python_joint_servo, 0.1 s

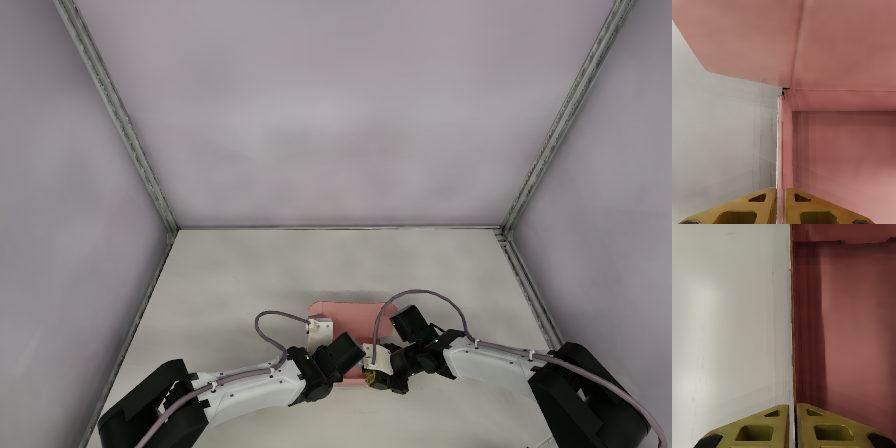R joints 34 93 44 -15 -32 -49, 225 -46 45, 0 65 -76, 100 0 0, 1. L joints -55 94 52 -24 -30 -48, 269 71 66, 60 1 -80, 0 -100 -1, 2. Camera -73 42 861, 70 -2 -71, -1 -100 1
right.servo_j([0.592, 1.626, 0.759, -0.263, -0.557, -0.861])
right.gripper.move(0.001)
left.servo_j([-0.954, 1.642, 0.903, -0.428, -0.527, -0.845])
left.gripper.move(0.002)

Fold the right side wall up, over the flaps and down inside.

right.servo_j([0.591, 1.626, 0.759, -0.278, -0.543, -0.860])
right.gripper.move(0.000)
left.servo_j([-0.955, 1.654, 0.879, -0.373, -0.529, -0.847])
left.gripper.move(0.000)
